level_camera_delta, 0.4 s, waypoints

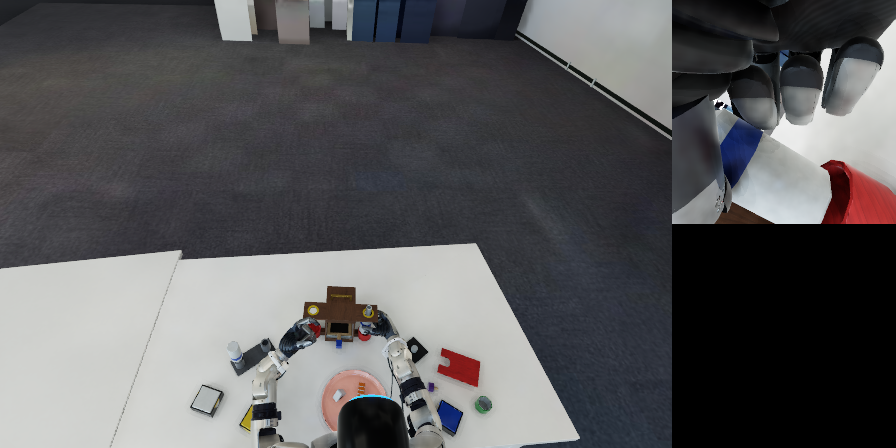R 122 1032 545, -87 42 24, -29 -5 -96, 33, tips -13 -75 125, -14 -121 125, -1 -82 78, 13 -84 73, 29 -89 66. L -35 868 424, 58 -80 -16, 29 2 96, 42, tips 18 62 135, 17 118 134, 20 80 82, 32 83 74, 44 86 63. Camera 1125, 2 73 68, 100 -3 0

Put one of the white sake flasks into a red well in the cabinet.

R501503500505500497467t500500500 L499500500500500500504t500500500i500500500
